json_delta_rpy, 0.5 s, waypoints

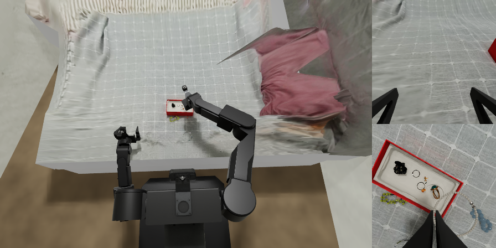R 588 -53 124, 31 14 -94, 43 -90 1, 3. L 449 319 100, 94 -2 -34, -3 -100 0, 99. Camera -1 0 1235, 38 -3 -93, -4 -100 1

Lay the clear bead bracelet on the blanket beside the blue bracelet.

{"right": {"position": {"x": 49.5, "y": -103.1, "z": -42.0}, "rotation": {"roll": 0.2, "pitch": 0.0, "yaw": -8.9}, "grip": 0.00}, "left": {"position": {"x": 0.0, "y": -0.3, "z": -0.1}, "rotation": {"roll": 0.0, "pitch": 0.1, "yaw": 0.0}}}
